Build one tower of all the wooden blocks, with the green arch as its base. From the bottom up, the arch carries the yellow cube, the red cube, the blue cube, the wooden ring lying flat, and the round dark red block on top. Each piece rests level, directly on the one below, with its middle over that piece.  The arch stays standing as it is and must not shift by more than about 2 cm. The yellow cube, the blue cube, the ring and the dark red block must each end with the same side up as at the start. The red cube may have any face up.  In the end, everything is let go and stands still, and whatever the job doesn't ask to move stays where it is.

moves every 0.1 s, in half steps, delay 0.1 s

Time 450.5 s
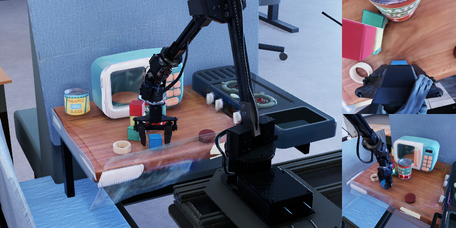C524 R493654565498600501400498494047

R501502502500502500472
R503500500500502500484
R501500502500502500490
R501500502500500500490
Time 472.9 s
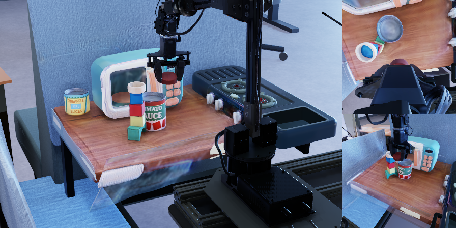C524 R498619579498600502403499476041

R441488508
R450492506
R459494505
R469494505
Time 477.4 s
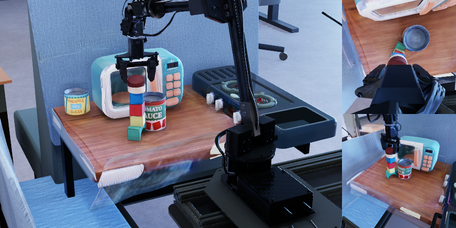C524 R483620580502600498403501474055

R513458481506498505500
R516466481506498505500
R516474481
R511478485
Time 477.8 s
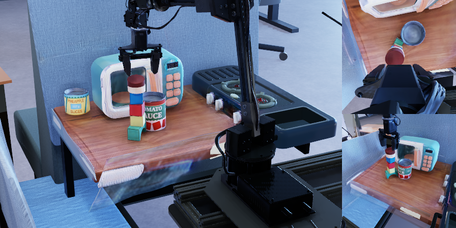C524 R485615577500600499404500474055

R508480487
R511482487
R511482485
R512480486
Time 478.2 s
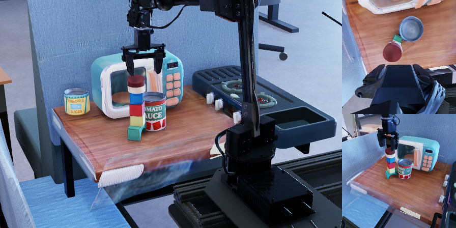C524 R487614575500600499404500474055

R507482490
R504484495
R503486498
R500484497
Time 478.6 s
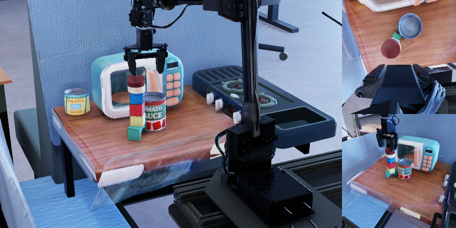C524 R488614574500600499404500474055

R500484497
R502488499
R500494497
hold
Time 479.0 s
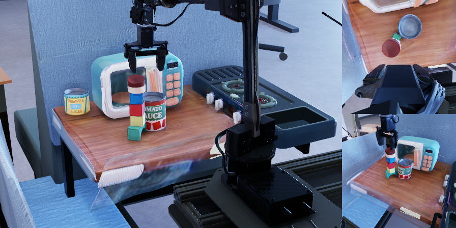C524 R488612574499600500404499474055

hold
hold
hold
hold
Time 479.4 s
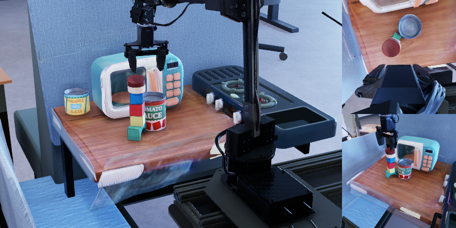C524 R488612574499600500404499474055

hold
hold
hold
hold
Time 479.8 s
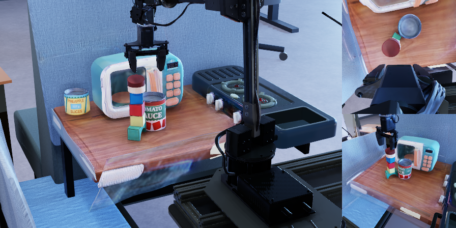C524 R488612574499600500404499474055

hold
hold
hold
hold
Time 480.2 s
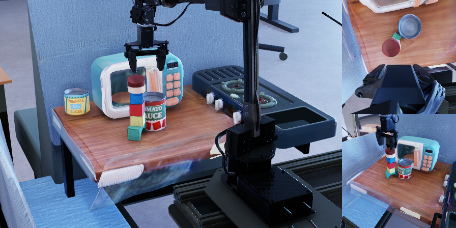C524 R488612574499600500404499474055

done
